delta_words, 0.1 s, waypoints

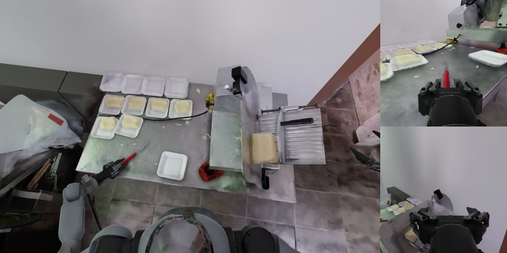R 546 650 244, -51 26 82, 85 -3 53, 102. L -384 1224 321, 69 32 65, 69 0 -73, 34. Camera 1247, 0 91 41, 100 0 0

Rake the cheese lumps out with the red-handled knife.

L right 7 down 9 away 8 tipaway 0 close 1
